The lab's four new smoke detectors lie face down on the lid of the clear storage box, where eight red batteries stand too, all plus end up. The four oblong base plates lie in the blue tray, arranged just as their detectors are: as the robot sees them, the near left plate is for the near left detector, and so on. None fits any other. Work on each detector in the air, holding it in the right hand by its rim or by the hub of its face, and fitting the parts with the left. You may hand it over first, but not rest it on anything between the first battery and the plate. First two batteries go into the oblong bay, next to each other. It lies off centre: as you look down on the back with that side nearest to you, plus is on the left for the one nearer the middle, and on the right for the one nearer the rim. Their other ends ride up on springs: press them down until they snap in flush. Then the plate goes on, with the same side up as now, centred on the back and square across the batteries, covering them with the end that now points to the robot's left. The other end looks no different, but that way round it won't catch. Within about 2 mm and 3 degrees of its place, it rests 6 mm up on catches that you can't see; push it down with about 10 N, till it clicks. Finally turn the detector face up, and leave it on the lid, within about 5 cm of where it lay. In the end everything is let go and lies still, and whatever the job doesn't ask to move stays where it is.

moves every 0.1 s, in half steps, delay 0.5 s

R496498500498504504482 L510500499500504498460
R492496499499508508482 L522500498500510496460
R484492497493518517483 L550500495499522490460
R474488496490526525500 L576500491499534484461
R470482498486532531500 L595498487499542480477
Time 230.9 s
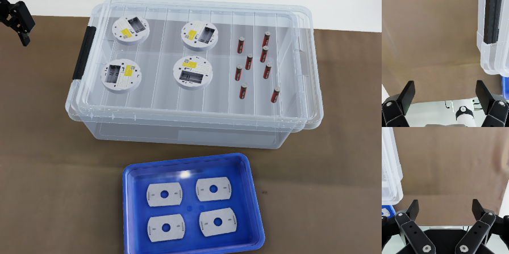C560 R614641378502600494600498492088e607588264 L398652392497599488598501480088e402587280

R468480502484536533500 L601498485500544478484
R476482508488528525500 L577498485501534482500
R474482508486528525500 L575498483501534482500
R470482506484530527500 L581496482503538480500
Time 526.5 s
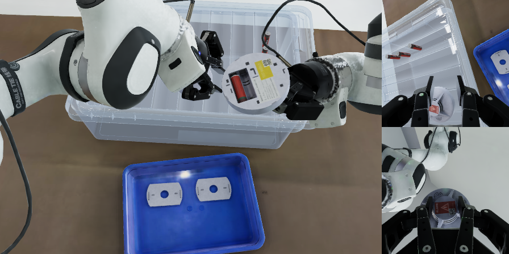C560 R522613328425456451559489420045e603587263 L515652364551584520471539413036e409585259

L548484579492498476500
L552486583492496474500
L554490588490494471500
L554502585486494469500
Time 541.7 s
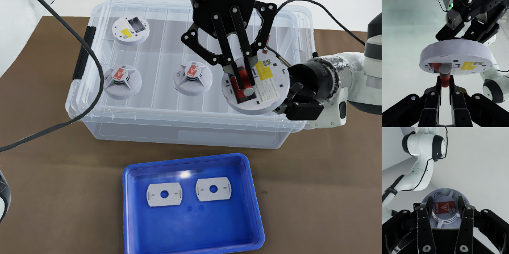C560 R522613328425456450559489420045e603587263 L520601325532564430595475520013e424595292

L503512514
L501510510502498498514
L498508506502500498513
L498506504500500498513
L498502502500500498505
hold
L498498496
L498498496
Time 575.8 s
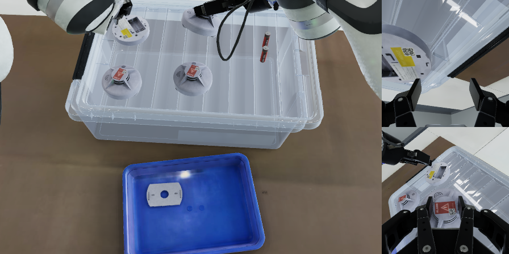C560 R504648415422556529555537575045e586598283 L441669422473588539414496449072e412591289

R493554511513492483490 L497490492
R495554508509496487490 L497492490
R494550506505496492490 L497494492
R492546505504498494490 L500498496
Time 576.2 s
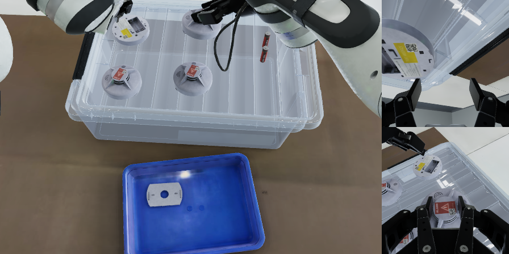C560 R503654417431562536553510584045e583599283 L441668424474587541414498449072e412591288

R490538503
R488532503
R490528501 L502504504
R490526501 L502502504
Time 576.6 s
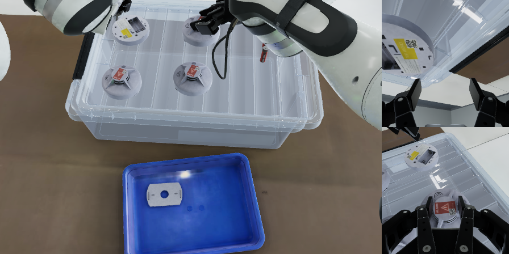C560 R502662419434565538552503586045e581601285 L440667423474587543414499448072e412591287

R490526501 L502502504
R490522501 L502502504
R490522501 L502502504
R490520501 L502502504
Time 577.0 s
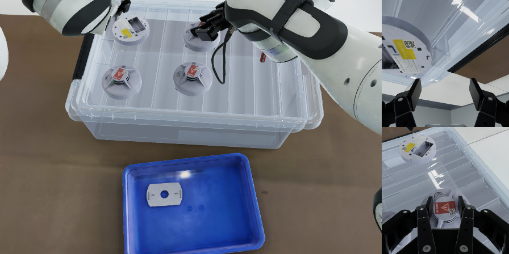C560 R502667419435566538552502586045e580602286 L440667423474586543414499448072e412590287

R492516501 L502502504
R492512501 L502502504
R492508503 L502502504
R492506503 L500502504
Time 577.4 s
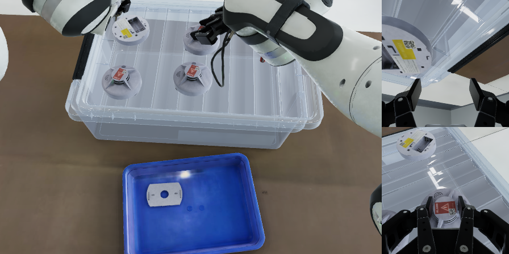C560 R502670419435566538552501586045e580603287 L440667423474586543414499448072e412590287

R492506503 L500502504
R494506502 L500502504
R494506500 L502500504
R496504500
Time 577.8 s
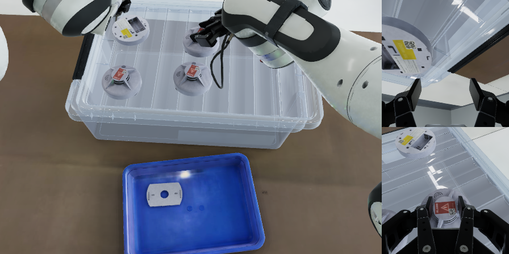C560 R502671419436566538552501586045e580603287 L440667423474586543414499448072e412590287

R496504500
R498504500 L500498504
R498504500
R498504500
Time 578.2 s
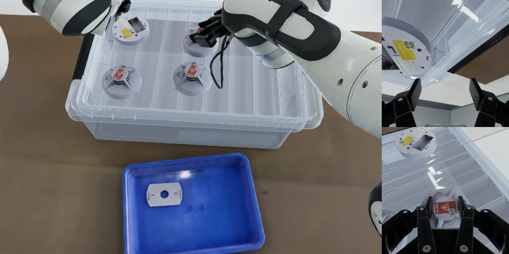C560 R502671419435565538551501586045e580603287 L440667423474587543414499448072e412590287

R498504500
R498504500
hold
hold
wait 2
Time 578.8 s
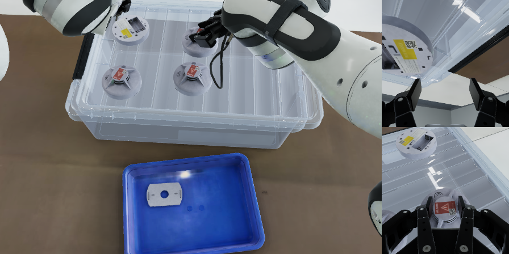C560 R502672419435565538551501586045e580603287 L441667423474587543414500448072e412590287

hold
R498502500500498500516 L508502497
R498502500500498500516 L518504499
R498502500500500500516 L538510497
R498502500500500500511 L556514498
R502494504 L564518498
R504494502 L564522498
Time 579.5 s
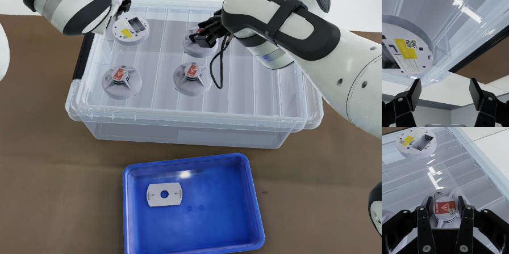C560 R502672419435565538551501586045e580603287 L441667423474587543414500448072e412591287

R506486500 L548526499
R506480500 L530528498
R510462497 L514524499
R512446495 L504520498
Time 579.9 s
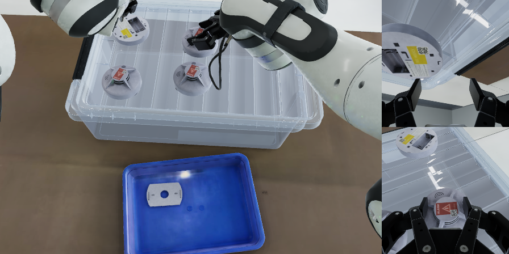C560 R501673419435566538551500586060e579604288 L445668423474586543414500449072e413591289

R519422489494502504500 L502510498
R527404480490506505500 L504504498
R531414478488506503500 L504500496
R536410473486508505500 L504498496
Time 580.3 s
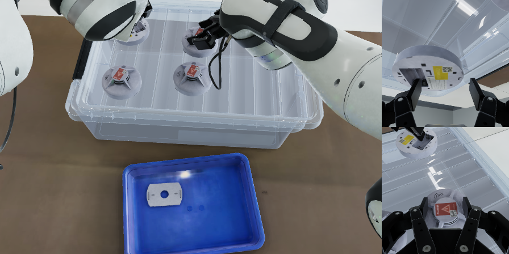C560 R501672420435565538551500586060e579604288 L453673423474586543414500449072e415593291

R538410469482510507500 L504498496
R542406467480510507500 L504498496
R538426471484508505500 L504498496
R540424465480512507510
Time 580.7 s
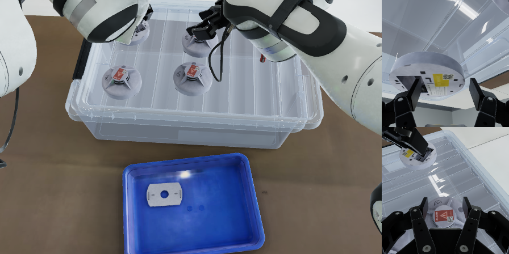C560 R501664421433563539552502586060e581602287 L453675424474587543414499449072e415593293

R543424461475516510510
R543440453471518512510 L496498498500500500460
R544456447469518514500 L494498498500500500460
R544478443467518514500 L496498498500500500460
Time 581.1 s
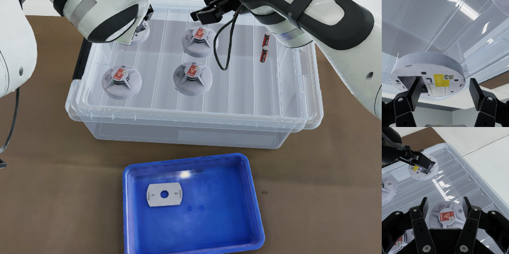C560 R504651419431561538554510583060e584599283 L453675423474587543414500449072e415593292

R544494437465518516500 L498500498500500500460
R542498433465520518500 L498500498500502500460
R541496431465520520500 L498500498500502500460
R541494429463520521500 L498500498500502500460
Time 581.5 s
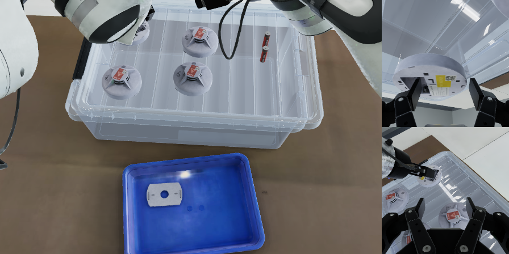C560 R507641417429560537559522578070e587596280 L454674423474587543414500448063e416593292

R541492429463518521500
R541492429463518521500
R541492429463518521500
R539492429463518521500 L500490498
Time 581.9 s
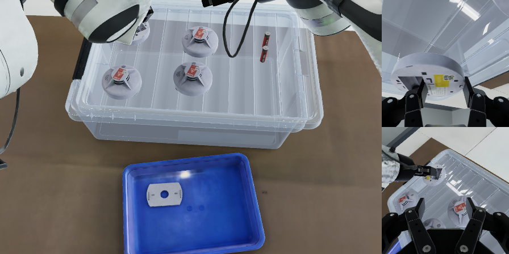C560 R511640412426558535563540567070e590593276 L453674423474586543414500448054e416593292

R539492427463518521500 L500482498
R539492427463516521500 L500456496498498496490
R539492427461516521500 L500432496498496494490
R539492427461516521500 L503410492495488484490
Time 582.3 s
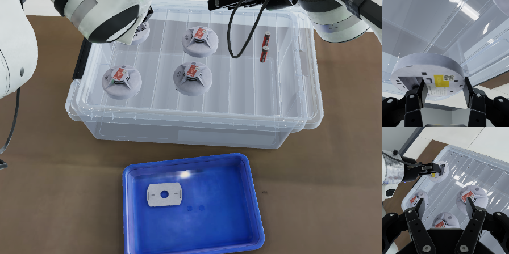C560 R514639407424556532564554556070e593591272 L453674423474586543414500448054e416593292

R539492429461516521500 L509398487492480474490
R537492429461516521500 L521402479492474466490
R537492429461516521500 L530410472489470463490
R537492427461516521500 L540422463487466463490
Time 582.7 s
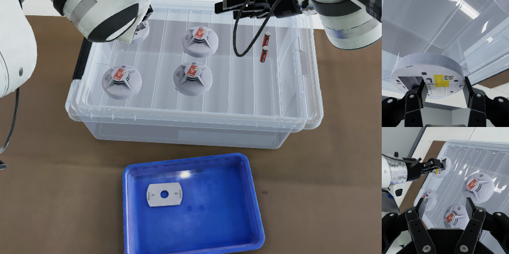C560 R517639402421554530562567541070e596589268 L453672424474586543415500448054e415593292

R537492427461516521500 L545430459487462461490
R537492427461514519500 L551434456485460461490
R537492427461514519500 L557436454483460461490
R537492427461514519500 L559434452483460461490
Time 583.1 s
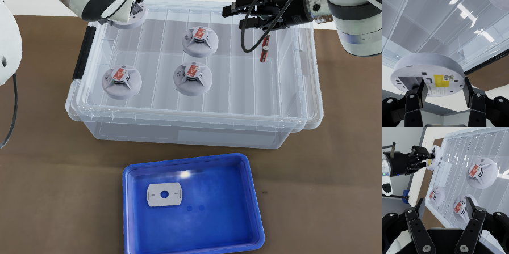C560 R520639397419551527557578524070e599588264 L454659422480590540421509439054e415592289

R535492427461514521500 L559432452481460463490
R535492427461514521500 L559430452479458463490
R535492427459512519500 L559430452480458465490
R535492427459512519500 L561430454478460465490
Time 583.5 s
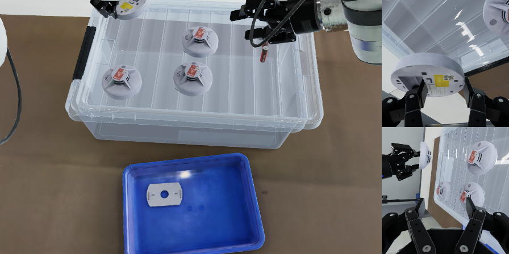C560 R524639391416548525551586504070e603587259 L459647415491595531438519424054e414591287

R535492427459512519500 L563432454478460465490
R535492429459512519500 L567440453476460466490
R535492427459512519500 L571448453474460468490
R533490430459512519500 L577462449472460468490
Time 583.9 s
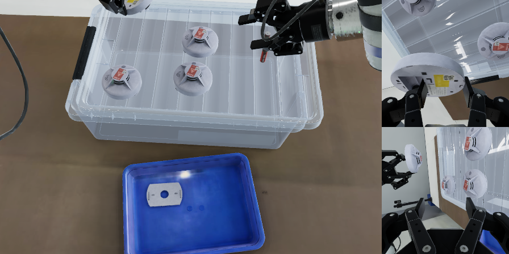C560 R527639386414545523544589488070e605586256 L465639409500597524456521413054e414591287

R529490430459512519500 L581472446470462470490
R522488436459512519500 L584480444468462470490
R514486443459510519500 L584484442468462472490
R505484452459510517500 L584484440466462474490
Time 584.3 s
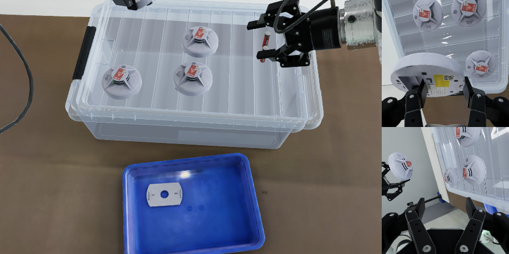C560 R530639380412542520535588469070e608585252 L472630402511598515479517404054e414591287

R499484458457510517500 L582484436466462474490
R495484462457508517500 L580482432464462476490
R494482464457508517500 L577482431464464476490
R494484468457508515500 L575482427462464479490
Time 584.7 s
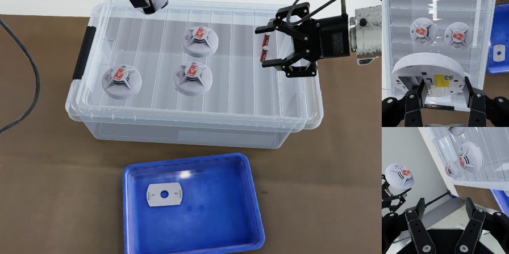C560 R532638376410539518526584452070e610585249 L481626394522597506501506400054e415591287

R492484470457508515500 L573484425460464479490
R490484473457508515500 L571482421461464481490
R488484475457506515500 L569482419459464483490
R488484477459506513500 L567482419459466485490
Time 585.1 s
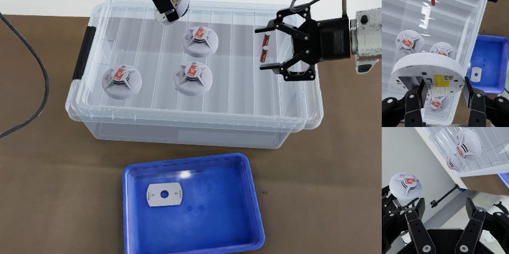C560 R531636373408535515518575436070e610585248 L491624386532595497521490403054e415591286

R489488479461504513500 L561482424463470485490
R491490483469504510500 L550484438469476488490
R489492485470502508500 L542484447473480488490
R489494487472502506500 L539484455477482490490
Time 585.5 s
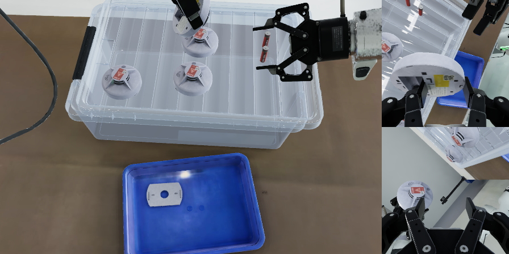C560 R529634372406530512509560421070e610585248 L503623376543589486539468414054e416590285

R489494487474502506500 L537484459479484489490
R489494489478502505500 L536486463483486491490
R489494489480500505500 L532486468485488491490
R491498489484500503500 L526486474489490493490
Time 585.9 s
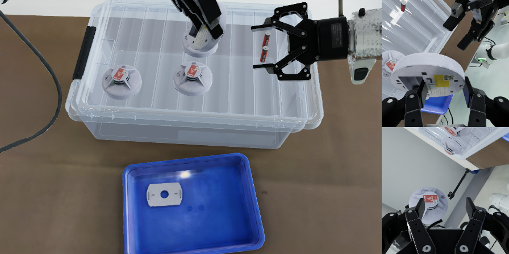C560 R527632370404527511504549413070e610585248 L510621368549584478548453426054e416590283

R491496491480500503500 L524486474489492493490
R487494491476500506500 L526484474489492491490
R485492489472500508500 L528484472487492491490
R485492491474500506500 L524486476489492491490
